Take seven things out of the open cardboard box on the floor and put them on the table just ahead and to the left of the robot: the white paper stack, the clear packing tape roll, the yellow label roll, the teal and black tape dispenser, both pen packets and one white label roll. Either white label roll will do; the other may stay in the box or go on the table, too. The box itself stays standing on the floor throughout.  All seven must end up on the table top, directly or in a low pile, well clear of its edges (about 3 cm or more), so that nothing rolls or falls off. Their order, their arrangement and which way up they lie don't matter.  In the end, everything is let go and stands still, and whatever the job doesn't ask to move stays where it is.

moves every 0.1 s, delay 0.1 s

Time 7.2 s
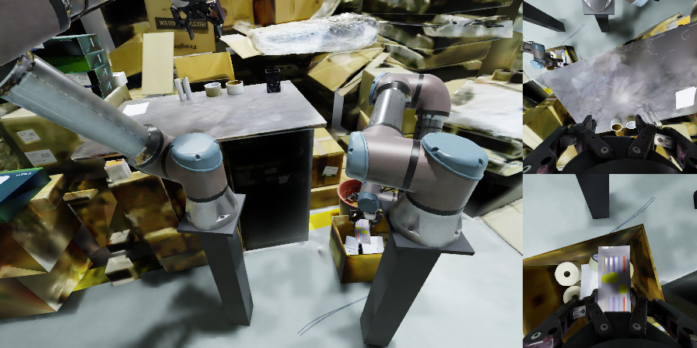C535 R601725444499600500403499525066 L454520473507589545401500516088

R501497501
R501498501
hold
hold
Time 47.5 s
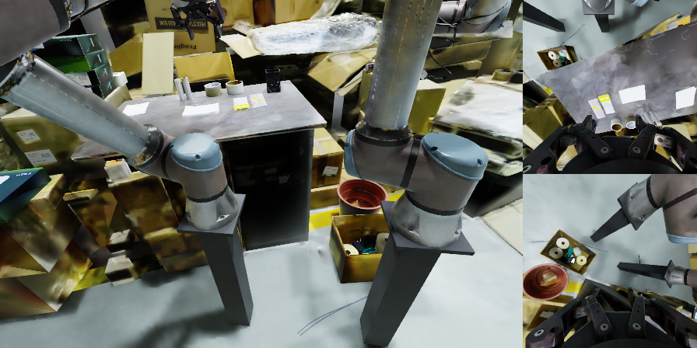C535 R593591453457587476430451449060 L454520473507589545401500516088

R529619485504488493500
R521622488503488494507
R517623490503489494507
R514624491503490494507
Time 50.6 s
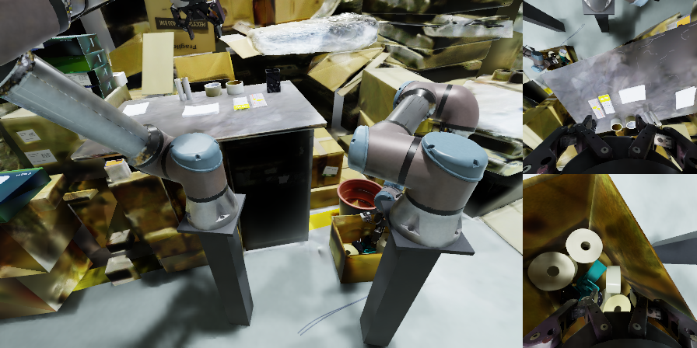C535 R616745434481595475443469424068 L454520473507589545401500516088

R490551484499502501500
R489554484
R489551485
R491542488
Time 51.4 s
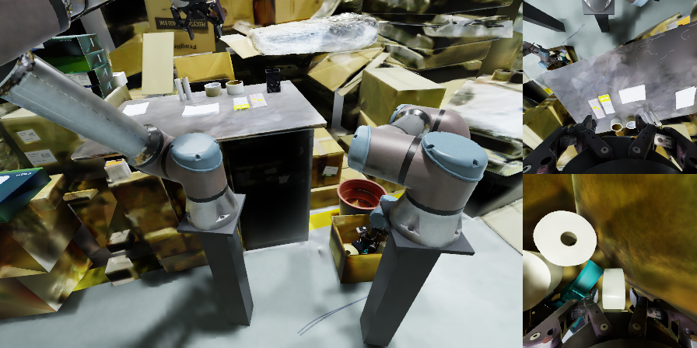C535 R612764428480595474442467425068 L454520473507589545401500516088

R499504499500500500460
R500501500500500500460
R500499500
R502491503500500500460
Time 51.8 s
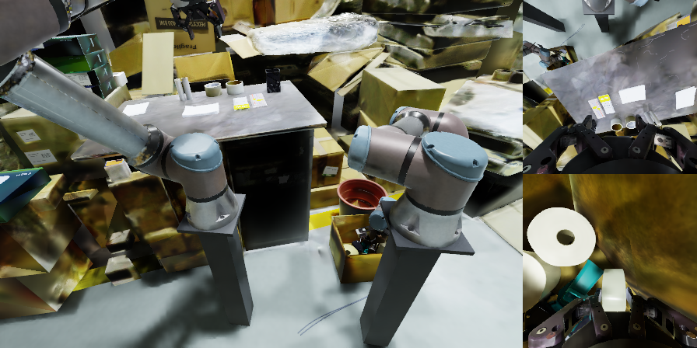C535 R611765427480595474442468425051 L454520473507589545401500516088

R503483505500500500460
R507463509500500500460
R510446513500500500460
R509422512
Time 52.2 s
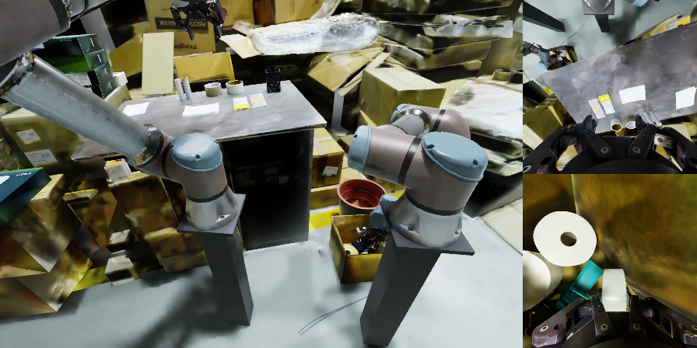C535 R612762428480595474442467425047 L454520473507589545401500516088

R508404511
R503390506
R500381501
R497382498
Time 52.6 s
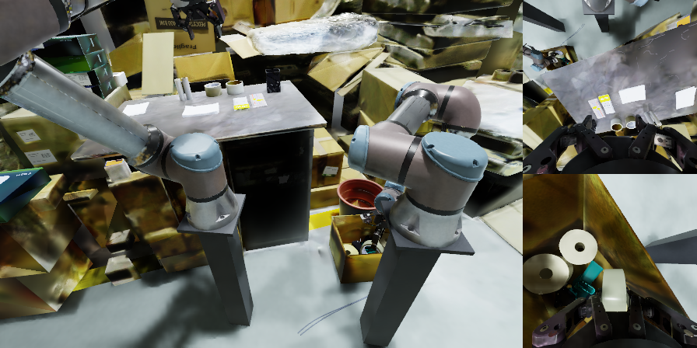C535 R614741431480595474442467425047 L454520473507589545401500516088

R495386496
R495406496
R496424496
R497450497
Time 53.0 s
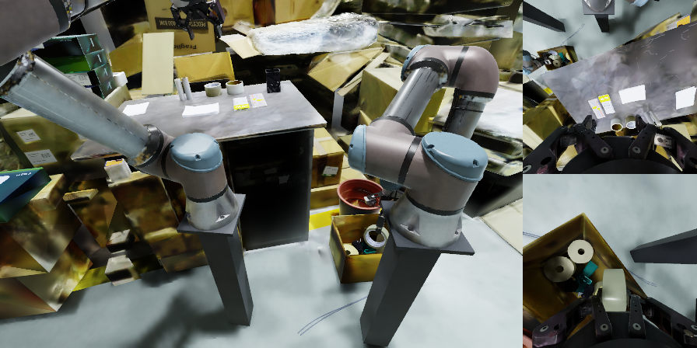C535 R614714431480595474442467425047 L454520473507589545401500516088

R498469498
R498483499
R499491500
R499495500
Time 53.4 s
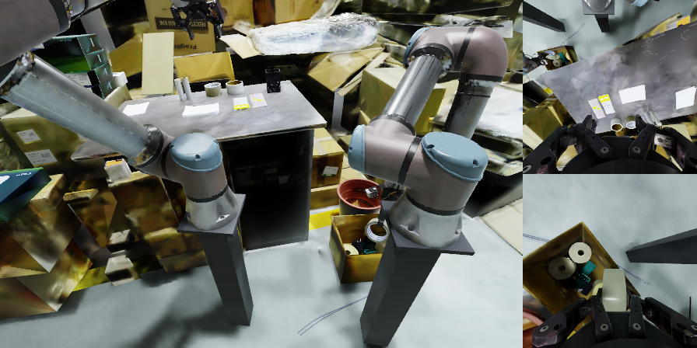C535 R613705430480595474442467425047 L454520473507589545401500516088

R499497500
hold
hold
hold
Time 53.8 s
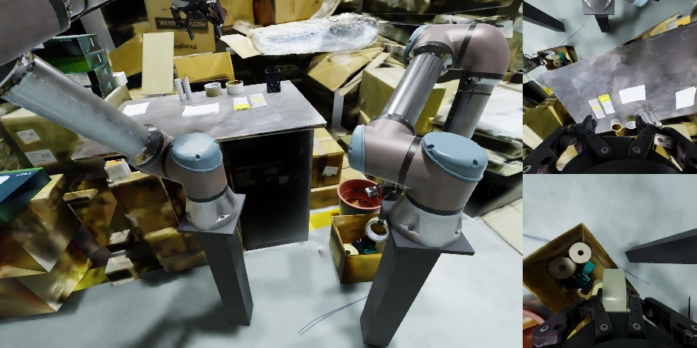C535 R613703430480595474442467425047 L454520473507589545401500516088

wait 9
R498491504
R495482508
R489459516500502499490
R483439522501503499490
R479418527501505498490
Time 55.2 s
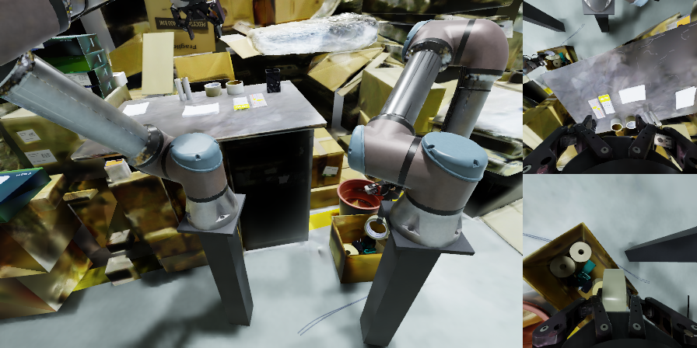C535 R612700432480595474442468425047 L454520473507589545401500516088

R477403529502506498490
R477392528502507497490
R478386526502508497490
R481382522502509497490
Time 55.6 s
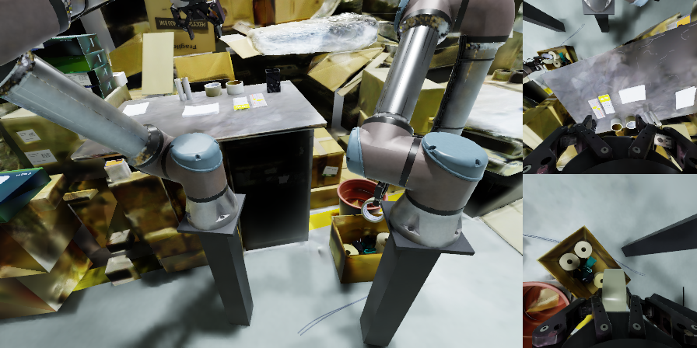C535 R607678439481595476438470428047 L454520473507589545401500516088

R483380518502509497490
R486379514502510496490
R488378511502510496490
R489377509502511496490
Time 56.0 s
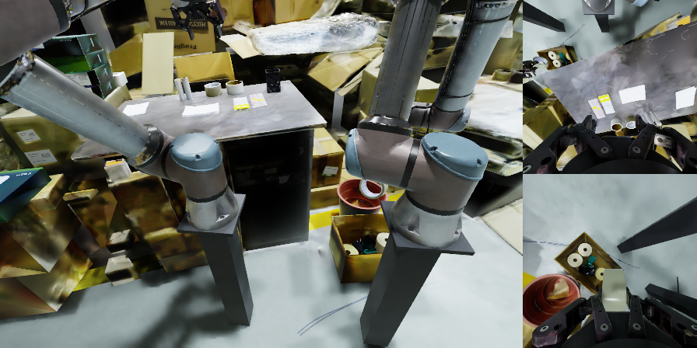C535 R603649444482596479432472432047 L454520473507589545401500516088

R490376509503511496490
R491376509503512496490
R491376509503512495490
R488377511503512495490
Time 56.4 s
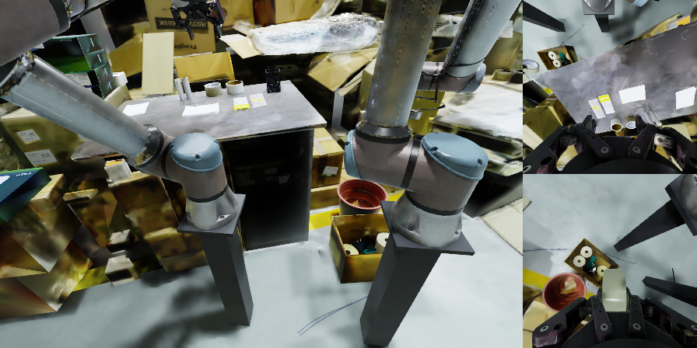C535 R601620447483597483425476438047 L454520473507589545401500516088

R485377514503513495490
R478380521503514495490
R472383528503515494490
R461392540504516494490
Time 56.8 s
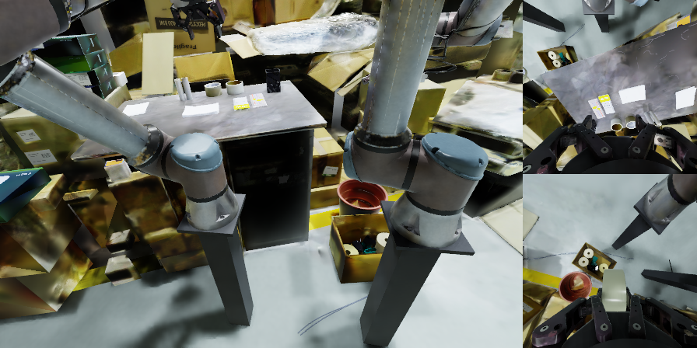C535 R598591451486598487418481447047 L454520473507589545401500516088

R452401549504516494490
R441416561504516494490
R433430569504516494490
R426448577503515494490
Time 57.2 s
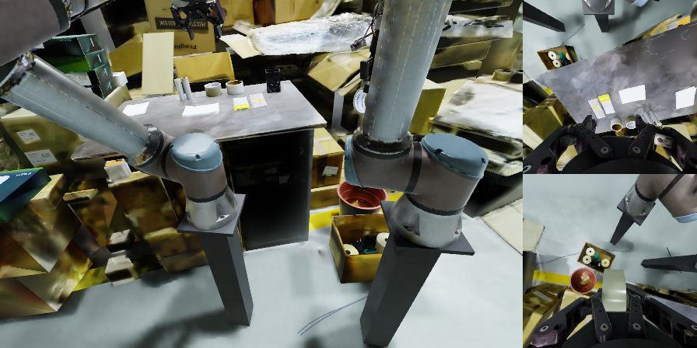C535 R588567462490599491410487458047 L454520473507589545401500516088

R421462582503514495490
R418477585503513495490
R416488587503512496490
R415495588503511496490
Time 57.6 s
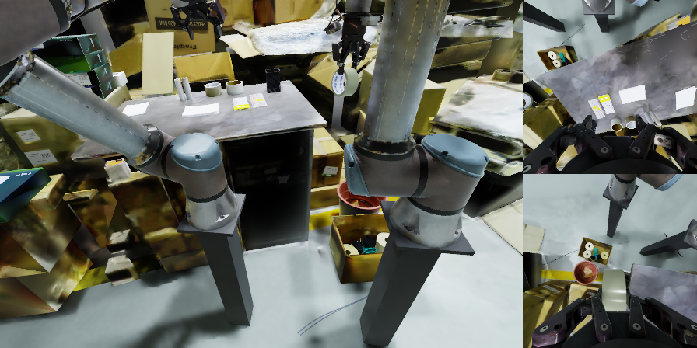C535 R570557482493600495405492468047 L454520473507589545401500516088

R414499589503510496490
R414501589502510496490
R414503589502509496490
R414504589502508497490
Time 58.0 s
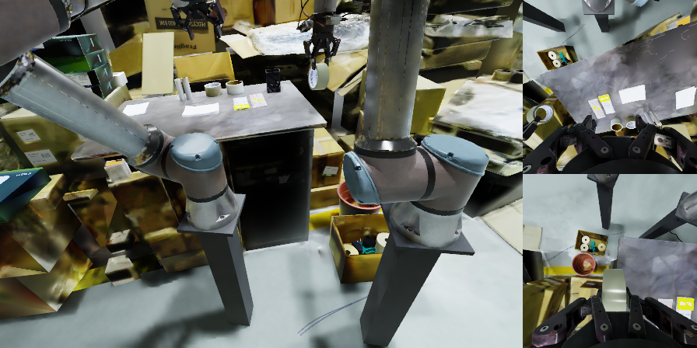C535 R547556506497600498403496478047 L454520473507589545401500516088

R414505588502508497490
R422519579501506498490
R431533570501505498490
R450542550501504498490
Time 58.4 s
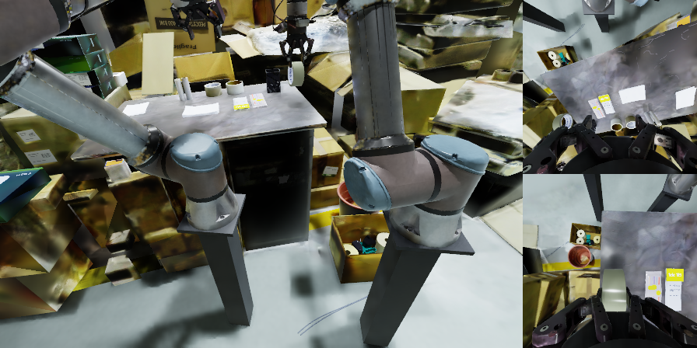C535 R529557525499600499401499483047 L454520473507589545401500516088

R467546532
R481540518
R490534509
R495523504500500500521
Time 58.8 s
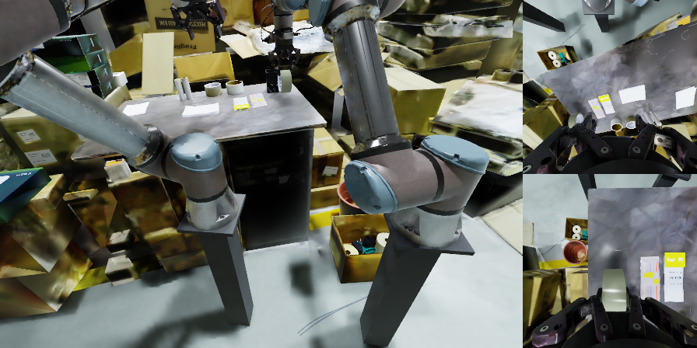C535 R520567534500600500401500486047 L454520473507589545401500516088

R498516501500500500521
R499510500500500500521
R499505500500500500521
R499503500500500500518
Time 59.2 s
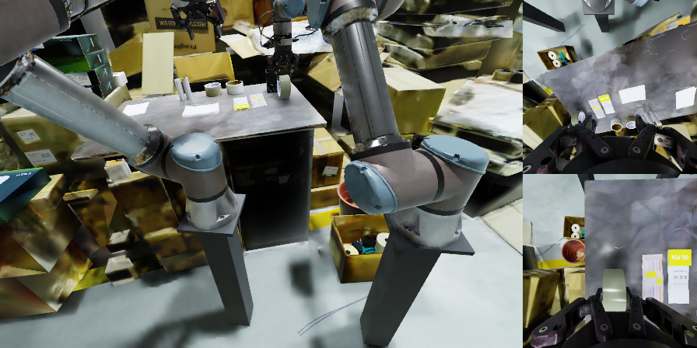C535 R519572535500600500401500486058 L454520473507589545401500516088

hold
hold
hold
hold
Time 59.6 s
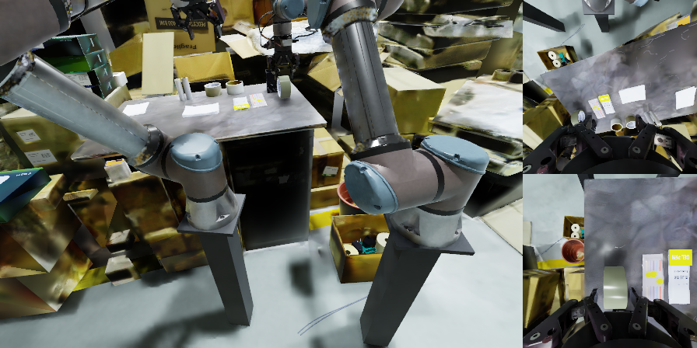C535 R519572535500600500401500486068 L454520473507589545401500516088

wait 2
R501490500
R501480500
R504461496500502500500
R508444492500504500500
R526444473500507500493
R545448454500510500493
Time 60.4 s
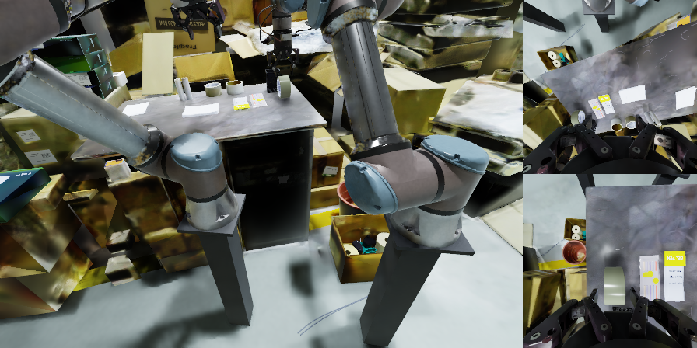C535 R519566534500600499401500487068 L454520473507589545401500516088

R561464437500512500493
R572479424500514500490
R578489418500515500500
R581495414501516500500
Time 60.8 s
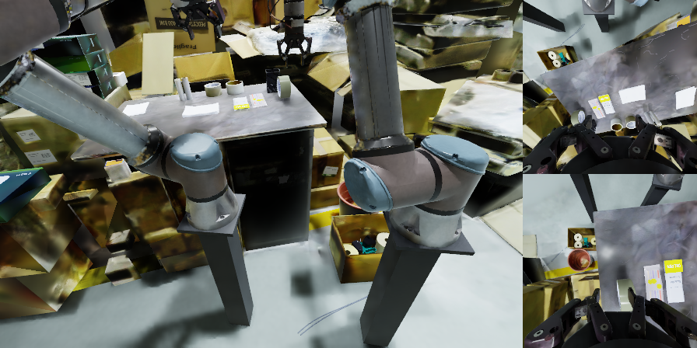C535 R532556521500600499400500496061 L454520473507589545401500516088

R582499412501517500500
R582500411501518500500
R582502411500519500500
R582504411500519500500
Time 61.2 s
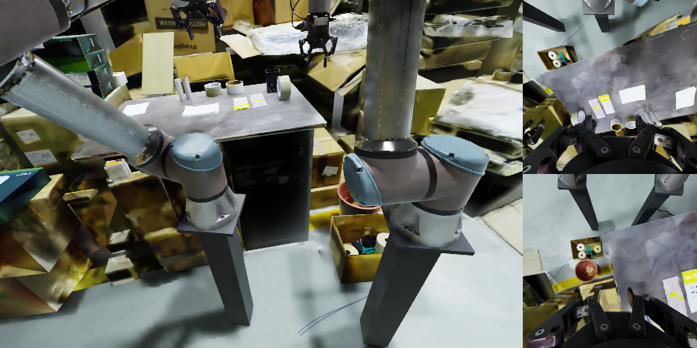C535 R552555500500600499401500510058 L454520473507589545401500516088

R581510412500521500500
R581517413500522500500
R578530416501525500500
R576541419501526500500
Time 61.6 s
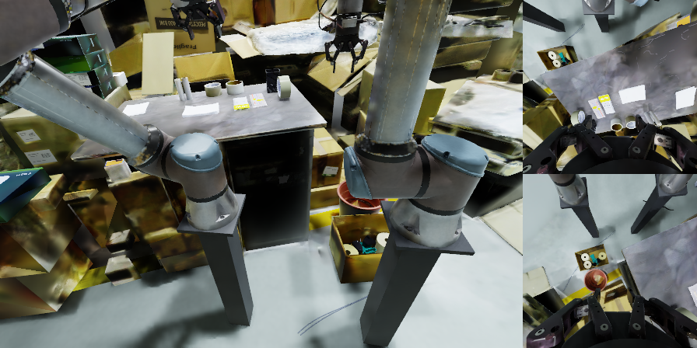C535 R572557479500600499404500527058 L454520473507589545401500516088

R570557427501528500489
R564570433501529500489
R555585445500529500489
R547595454500529500490
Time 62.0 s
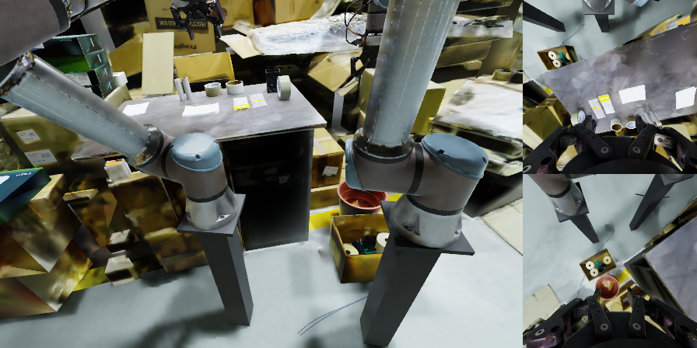C535 R590570461500600500412500548053 L454520473507589545401500516088

R537604465500528500500
R529609474500527500500
R522614482500525500500
R517616487500524500500
